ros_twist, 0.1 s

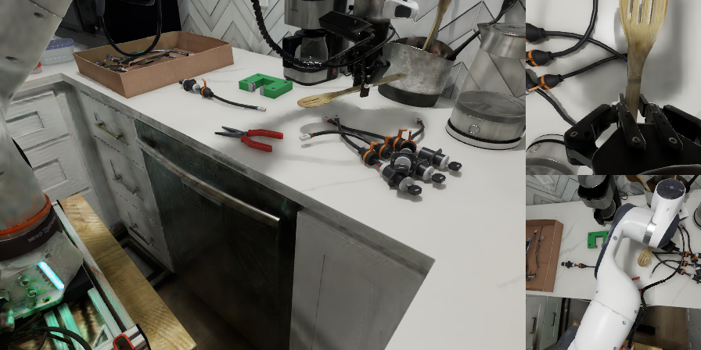R 740 -174 83, 2 3 -100, 31 95 3, 22. Camera 37 -607 392, 54 61 -58, 75 -67 -2

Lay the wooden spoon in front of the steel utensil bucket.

twist: {linear: {x: 0.048, y: -0.011, z: 0.007}, angular: {x: 0.19, y: -0.10, z: -0.66}}
gripper: {position: 0.000}
